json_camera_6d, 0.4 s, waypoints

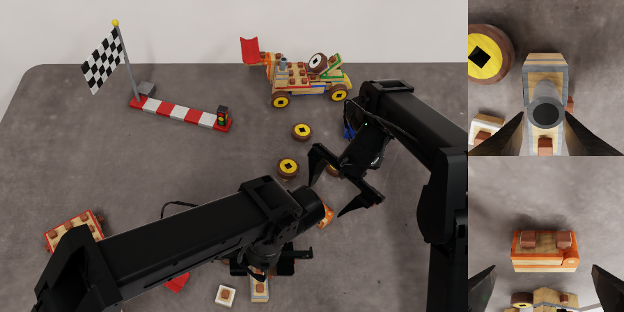R 193 89 749, -39 76 53, 61 64 -46, 81. L 47 213 668, 0 58 82, 100 0 1, 32. Camera 714, 0 -58 -81
{"right": {"position": [0.193, 0.089, 0.749], "rotation": [0.687, -0.140, 0.713, 0.613, 0.640, -0.465], "gripper": 0.081}, "left": {"position": [0.047, 0.213, 0.668], "rotation": [-0.008, -0.816, 0.578, 1.000, -0.004, 0.007], "gripper": 0.032}}

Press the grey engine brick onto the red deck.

{"right": {"position": [0.193, 0.088, 0.749], "rotation": [0.687, -0.140, 0.713, 0.613, 0.639, -0.464], "gripper": 0.082}, "left": {"position": [0.047, 0.215, 0.670], "rotation": [-0.007, -0.816, 0.578, 1.000, -0.003, 0.008], "gripper": 0.021}}
